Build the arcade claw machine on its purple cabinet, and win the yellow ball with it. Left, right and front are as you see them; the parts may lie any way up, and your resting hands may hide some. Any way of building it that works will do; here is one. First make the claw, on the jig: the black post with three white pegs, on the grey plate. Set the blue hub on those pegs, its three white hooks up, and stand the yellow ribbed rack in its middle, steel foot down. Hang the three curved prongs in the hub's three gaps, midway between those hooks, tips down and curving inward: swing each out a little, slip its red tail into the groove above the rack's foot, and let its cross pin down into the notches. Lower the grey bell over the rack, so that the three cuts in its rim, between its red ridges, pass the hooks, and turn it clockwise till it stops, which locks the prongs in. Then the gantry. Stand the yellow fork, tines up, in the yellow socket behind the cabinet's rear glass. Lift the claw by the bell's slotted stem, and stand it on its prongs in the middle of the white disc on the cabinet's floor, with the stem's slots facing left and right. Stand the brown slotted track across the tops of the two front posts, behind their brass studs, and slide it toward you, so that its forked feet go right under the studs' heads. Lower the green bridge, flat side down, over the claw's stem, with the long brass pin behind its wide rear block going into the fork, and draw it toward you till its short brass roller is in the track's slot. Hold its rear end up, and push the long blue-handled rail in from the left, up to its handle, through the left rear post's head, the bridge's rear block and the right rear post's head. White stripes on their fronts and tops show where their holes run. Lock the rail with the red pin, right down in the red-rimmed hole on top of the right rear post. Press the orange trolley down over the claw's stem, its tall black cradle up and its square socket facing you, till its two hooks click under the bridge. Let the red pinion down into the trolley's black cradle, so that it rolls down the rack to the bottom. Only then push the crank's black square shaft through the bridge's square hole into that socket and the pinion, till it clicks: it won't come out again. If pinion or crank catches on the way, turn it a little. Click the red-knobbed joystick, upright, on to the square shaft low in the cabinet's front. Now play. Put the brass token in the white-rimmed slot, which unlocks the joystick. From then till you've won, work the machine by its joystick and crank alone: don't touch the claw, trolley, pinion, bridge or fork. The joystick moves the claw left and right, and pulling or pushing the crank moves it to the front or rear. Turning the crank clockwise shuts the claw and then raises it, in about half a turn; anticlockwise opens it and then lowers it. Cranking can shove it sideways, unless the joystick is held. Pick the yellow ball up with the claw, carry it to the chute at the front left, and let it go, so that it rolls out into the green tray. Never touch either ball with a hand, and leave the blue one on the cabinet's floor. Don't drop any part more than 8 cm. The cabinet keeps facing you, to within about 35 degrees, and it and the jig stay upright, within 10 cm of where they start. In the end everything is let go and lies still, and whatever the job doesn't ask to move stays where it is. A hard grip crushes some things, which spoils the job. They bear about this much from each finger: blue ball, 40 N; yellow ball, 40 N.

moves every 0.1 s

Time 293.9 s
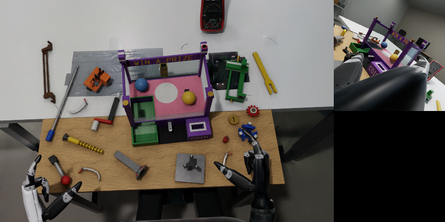C566 R532684302423492564557447563095e551704198 L431675287562490578430446548095e434704183

R493497503502493496460 L492495498494501506500
R486493506504485492460 L484491495487503513500
R483492508504477486460 L476483491482506520500
R483492509505474482478e569489543 L472480490478508524500
R494496509504474477489e579479547 L472478490478509525500
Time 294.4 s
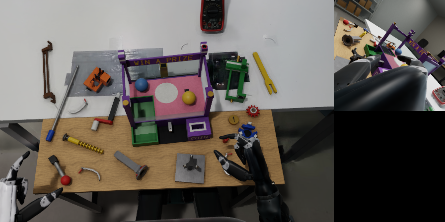C566 R524683304407505536526438574032e569702211 L422669284567527569449449569095e409694180

R504500509503475473500 L474478491479510524500
R519502511501479471500 L479483493482509519500
R526503512499481470500 L482486495485508516500
R536505514498485468500e561449540 L489493497492504509500
R542506515498488467500e554445536 L494497500498501504500
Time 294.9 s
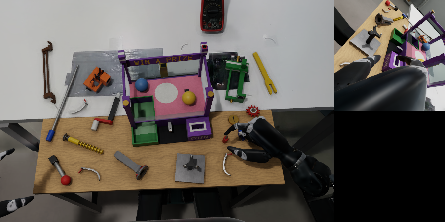C566 R534688308414550503470443576032e597685231 L414662282564558551470457585095e382672182

R538513514498490466500 L497502500e495491497
R530519514498491466500 L499502499e495491496
R523523515498492466500 L498502499
R520524516498492467500 L498501500
R525518519499494467500e506465534 L499501500
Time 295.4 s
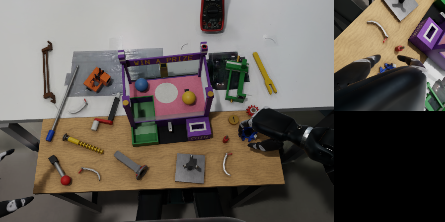C566 R546701314455589488434476571032e606669246 L414662282564558551470458586095e381670181

R530513521499496467500e505463533
R529510519501497473500 Le495492498
R521509516501499481500 Le494490498
R509515506501499491500
R501519499500500497500e501496502
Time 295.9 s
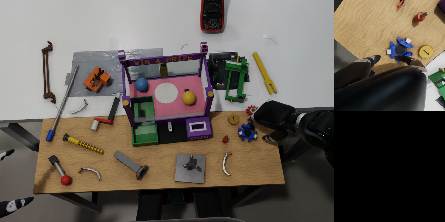C566 R557708320488599488428500569032e607660255 L414662281564558551470458586095e380668180

R498513497e502496501
R501505498
R501497503
R500498502
R500498502
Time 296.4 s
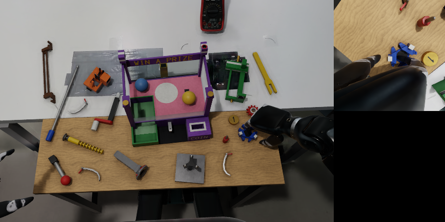C566 R556711318489598487427501569032e607660255 L414662281564558551470458586095e380668180

R500498502
hold
hold
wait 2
R499502501
R498504503
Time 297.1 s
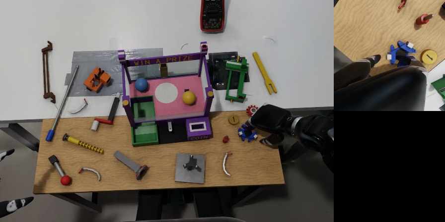C566 R556711319488598487428501569032e607660255 L414662282564558551470458586095e380668180

R496506504
R496507504e499494507
R495506501e501491507
R499502500
hold
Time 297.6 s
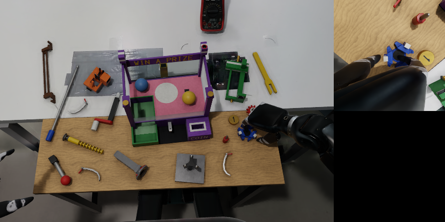C566 R555713321488598488428500569032e606658257 L414662282564558551470458586095e380668180

hold
hold
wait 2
R502501498500499500471
R503502496500499500471
R503502497500500500489
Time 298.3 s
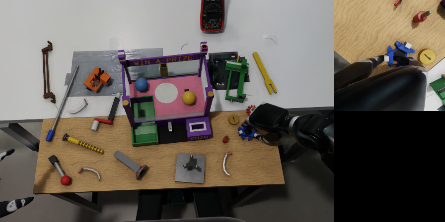C566 R556713321488599488428500569015e607657257 L414662282564558551470458586095e380668180

R501501498500499500489
R500501498500499500489e502496501
hold
R500501498
hold
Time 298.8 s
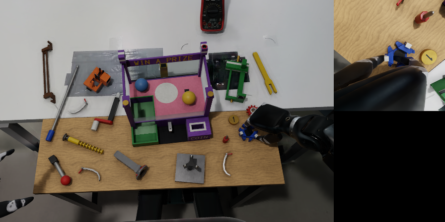C566 R556713320488599488427500569015e607656257 L414662282564558551470458586095e380668180

hold
R499492500
R500483500
R494471499
R488462499502500499490
R472458494503497499490e502479509
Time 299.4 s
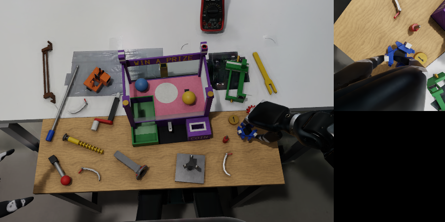C566 R553705318488598487427501568015e609653257 L414662282564558551470458586095e380668180

R461458488502496499490e497482514
R457460480502495498490
R457462476502494499490
R454472472500493500490
R451480470500494500490
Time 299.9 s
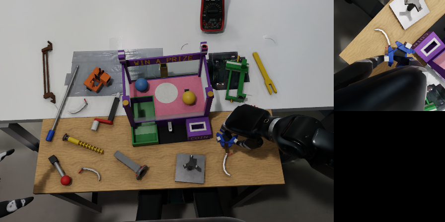C566 R536688308492599488424502565015e606647263 L414662282564558551470458586095e380668180

R448488469500494501490
R447494469500493502490
R457503476500494503490e471525514
R467509481500495503490e475530506
R482517488499498502490
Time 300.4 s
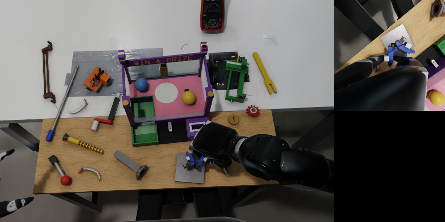C566 R515687295491599487418500558015e594655271 L414662282564558551470458586095e380668180

R492521493
R498514498
R499507499e498510496
Re498507498
hold
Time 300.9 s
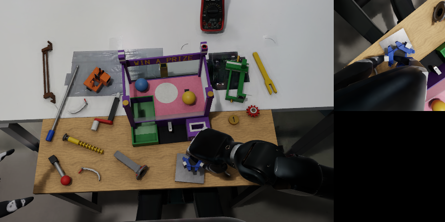C566 R514691294490598486418500558015e593660269 L414662282564558551470458586095e380668180

hold
hold
hold
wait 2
R499501501
R498502501500501500490
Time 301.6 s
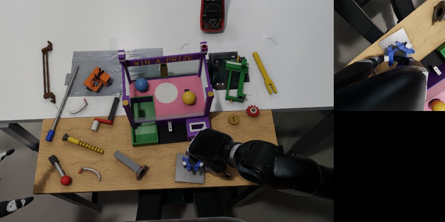C566 R514692294490599486418500558015e592660269 L414662282564558551470458586095e380668180

R498503501
R498504500500502500490e495513496
R499505500e495515494
R497506497
R498507497
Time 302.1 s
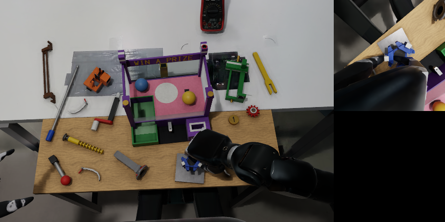C566 R513693295490599487419500559015e591664268 L414662282564558551470458586095e380668180

R500506499
R500506500
R500506500e497511494
R500507500e497512493
R500507500
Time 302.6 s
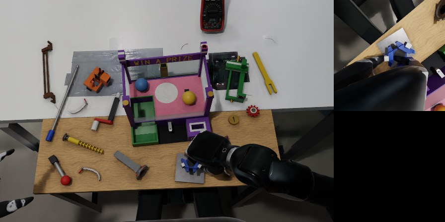C566 R513696294490599487419500559015e590668266 L414662282564558551470458586095e380668180

R500504500
hold
hold
hold
R500500500500500500521
R499498501500500500521
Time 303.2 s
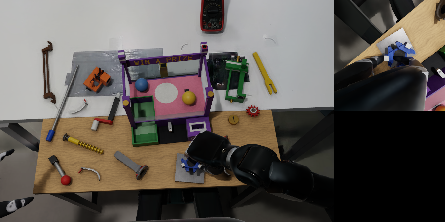C566 R513697294490599487419500559019e590668265 L414662282564558551470458586095e380668180

R499498501500500500515
R499498500501499500506
R497494498
R496489497
R492476495
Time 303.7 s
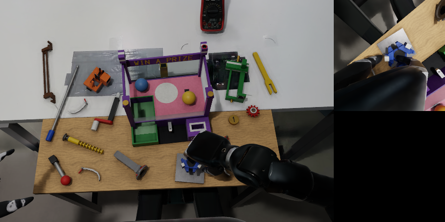C566 R513696294491599487419500559026e589668266 L414662282564558551470458586095e380668180

R488465494
R489472496
R493485498
R498495498
R499498497
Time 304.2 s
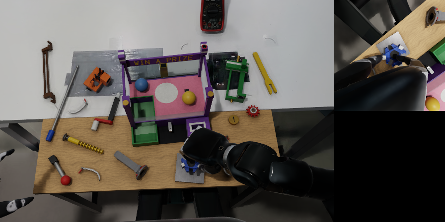C566 R510687293491599488419499559026e586664271 L414662282564558551470458586095e380668180

R499498497
R499499498
hold
hold
hold
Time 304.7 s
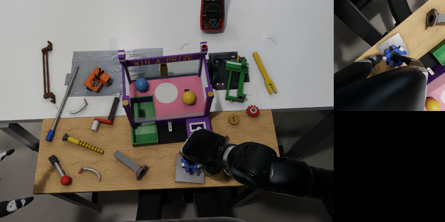C566 R510687293490599487419500559026e588664269 L414662282564558551470458586095e380668181

R512497498497504508500 L503507507500502504460
R524495495495507515500 L506515514499504507460
R541494494494514520500 L510526523498507512460
R550494491492518523500 L512533529498510515480
R556493489494523523500 L515539534496512519492
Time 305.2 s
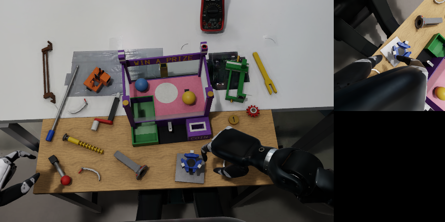C566 R521680291455588484434480572026e601669251 L417675291556571543486457589032e377668192

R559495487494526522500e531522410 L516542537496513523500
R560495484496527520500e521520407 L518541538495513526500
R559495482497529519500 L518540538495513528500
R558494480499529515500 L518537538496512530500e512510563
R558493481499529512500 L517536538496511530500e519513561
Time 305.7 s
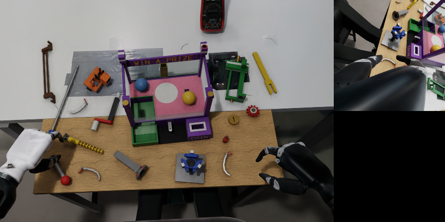C566 R548671286427567512482465592026e611675213 L422697308519595525524470592032e376670218

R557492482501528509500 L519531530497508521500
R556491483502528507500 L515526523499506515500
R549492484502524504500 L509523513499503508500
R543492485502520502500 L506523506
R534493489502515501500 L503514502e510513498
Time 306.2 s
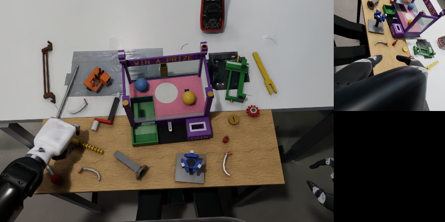C566 R572665281432559543521460589026e608675189 L426709316503597522535478591032e383674231

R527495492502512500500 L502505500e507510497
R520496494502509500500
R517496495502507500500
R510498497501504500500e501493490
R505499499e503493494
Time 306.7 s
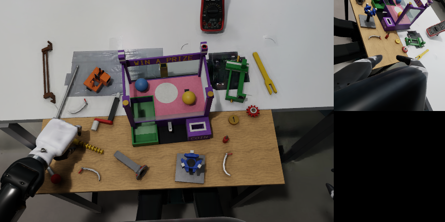C566 R579663279437557553532457584026e606674182 L427709316503597522535478591032e384677231

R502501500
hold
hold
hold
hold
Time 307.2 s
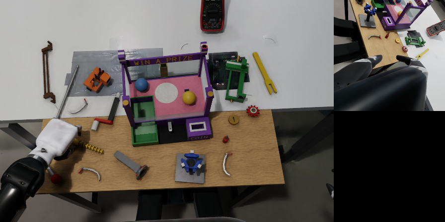C566 R579663279437557553532458585026e607673182 L427709316503598522535478591032e384677231

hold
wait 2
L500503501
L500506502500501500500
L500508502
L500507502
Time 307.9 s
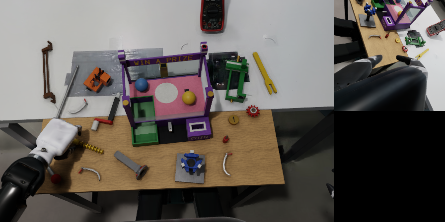C566 R580663279437557553532457584026e607673182 L426711317503598522535478591032e385677231

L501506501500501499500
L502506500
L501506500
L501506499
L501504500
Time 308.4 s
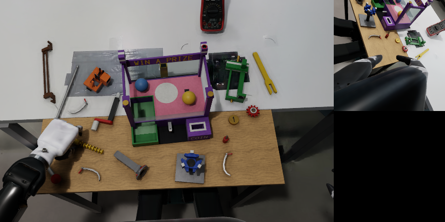C566 R580663279437557553532457584026e607673182 L426713317504597523536478591032e385678230

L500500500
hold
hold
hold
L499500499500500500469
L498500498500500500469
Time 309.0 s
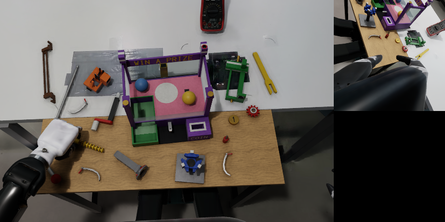C566 R580663279437557553532457584026e607673182 L426713317504597522536478591013e385678230

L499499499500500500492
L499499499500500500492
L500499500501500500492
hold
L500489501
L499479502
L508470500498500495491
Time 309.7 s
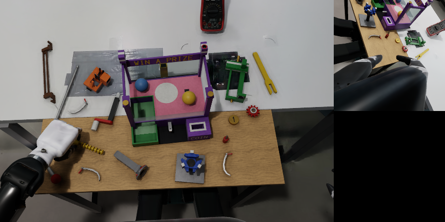C566 R580663279437557553532457584027e607673182 L427710316505598519536480591013e384677231

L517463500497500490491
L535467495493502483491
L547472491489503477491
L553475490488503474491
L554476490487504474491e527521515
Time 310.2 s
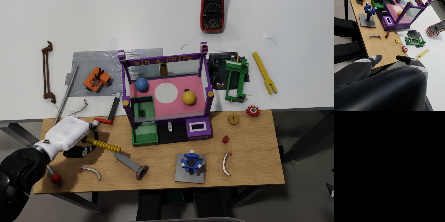C566 R580663279437557553532457584027e607673182 L446697311540592500534485593013e388678237

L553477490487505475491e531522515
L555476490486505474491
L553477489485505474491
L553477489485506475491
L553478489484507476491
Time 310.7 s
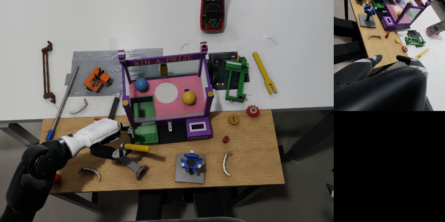C566 R580663279437557553532457584027e607673182 L473687304573562473539494592013e403687244

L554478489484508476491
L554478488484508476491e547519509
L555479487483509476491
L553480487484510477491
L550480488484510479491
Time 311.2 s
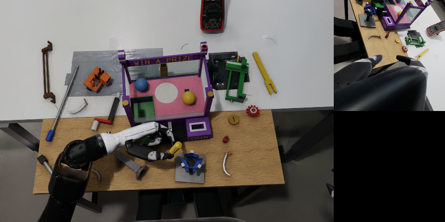C566 R580663279437557553532457584027e607673182 L496678299584523451551499586013e423695248

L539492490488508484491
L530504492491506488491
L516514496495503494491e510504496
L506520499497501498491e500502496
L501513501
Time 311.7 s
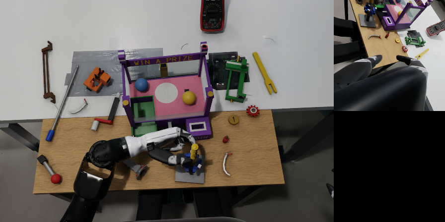C566 R580663279437557553532457584027e607673182 L508680296581501441559500581013e434698248

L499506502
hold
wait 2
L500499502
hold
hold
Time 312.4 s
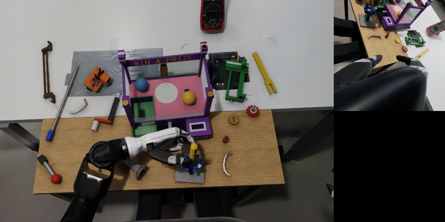C566 R580663279437557553532457584027e607673182 L508681296581501441559500581013e433698247

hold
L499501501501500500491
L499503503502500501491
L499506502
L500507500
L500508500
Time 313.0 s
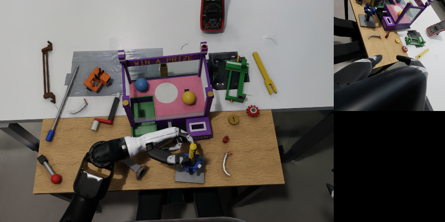C566 R580663279437557553532457584027e607673182 L508682297581502442558499581013e433698247

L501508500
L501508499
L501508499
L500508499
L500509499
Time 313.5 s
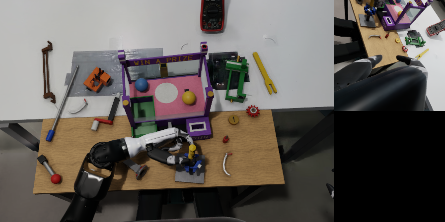C566 R580663279437557553532457584027e607673182 L508684297581502442558497581013e433698247

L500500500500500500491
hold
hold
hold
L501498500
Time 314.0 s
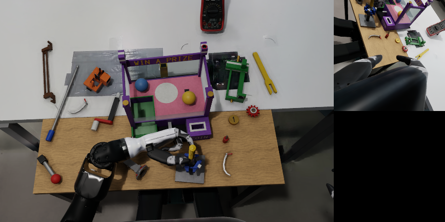C566 R580663279437557553532457584027e607673182 L508684297581502442558497581013e433698247

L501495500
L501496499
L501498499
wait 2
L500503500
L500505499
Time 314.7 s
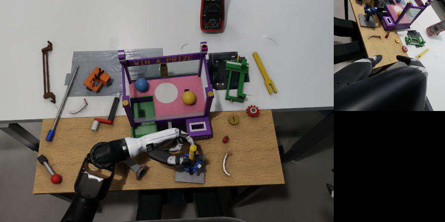C566 R580663279437557553532457584027e607673182 L508684297581502442558498581013e433698247

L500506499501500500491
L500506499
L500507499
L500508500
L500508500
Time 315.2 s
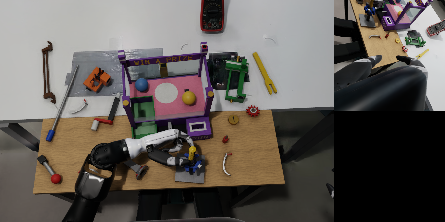C566 R580663279437557553532457584027e607673182 L508686297581502442558497581013e434699247

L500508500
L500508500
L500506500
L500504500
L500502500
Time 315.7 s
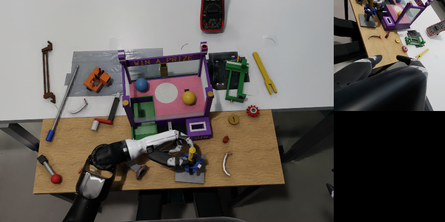C566 R580663279437557553532457584027e607673182 L508688297581503442558497581013e434699246

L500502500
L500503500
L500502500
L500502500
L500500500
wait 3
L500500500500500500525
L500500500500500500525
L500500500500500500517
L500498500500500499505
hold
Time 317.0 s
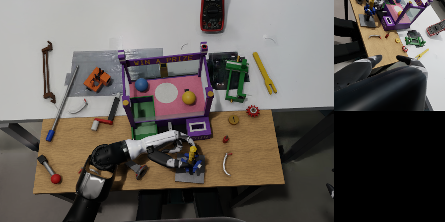C566 R580663279437557553532457584027e607673182 L508688297581503442558497581028e434699246

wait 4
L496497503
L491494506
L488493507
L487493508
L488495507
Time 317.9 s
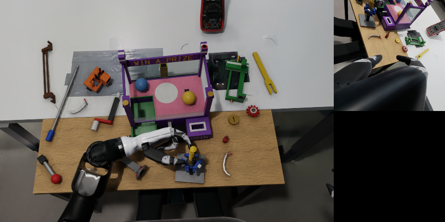C566 R580663279437557553532457584027e607673182 L504686298581502441559497581028e432698248

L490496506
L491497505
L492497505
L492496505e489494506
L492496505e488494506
